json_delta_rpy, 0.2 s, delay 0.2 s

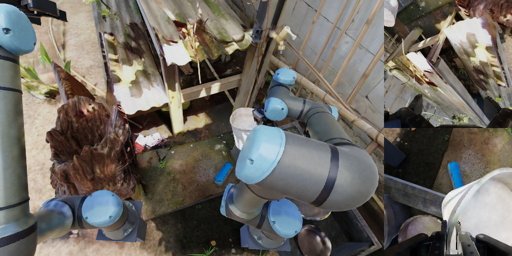R 411 -298 419, -6 5 -100, 76 65 -1, 13. L 374 386 956, 67 -29 -68, 16 96 -24, 88. Camera -163 -15 1269, 55 4 -83, 5 -100 -1

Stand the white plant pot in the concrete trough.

{"right": {"position": {"x": -3.4, "y": -11.1, "z": 0.5}, "rotation": {"roll": 0.0, "pitch": 0.0, "yaw": -2.4}, "grip": 0.00}}
